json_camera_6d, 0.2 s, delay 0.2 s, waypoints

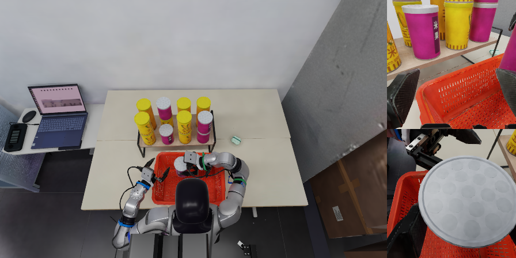R -51 170 989, -82 24 52, 5 -88 48, 67. L -156 168 1028, 52 -69 51, 85 46 -25, 81. Camera 1174, 1 -51 -86
{"right": {"position": [-0.051, 0.170, 0.989], "rotation": [-0.576, -0.417, -0.703, 0.048, -0.876, 0.481], "gripper": 0.067}, "left": {"position": [-0.156, 0.168, 1.028], "rotation": [0.065, -0.562, -0.825, 0.854, 0.458, -0.245], "gripper": 0.081}}

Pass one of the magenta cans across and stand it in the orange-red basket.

{"right": {"position": [-0.053, 0.231, 0.997], "rotation": [-0.571, -0.420, -0.705, 0.029, -0.869, 0.494], "gripper": 0.054}, "left": {"position": [-0.159, 0.154, 1.044], "rotation": [0.066, -0.603, -0.795, 0.911, 0.362, -0.199], "gripper": 0.082}}
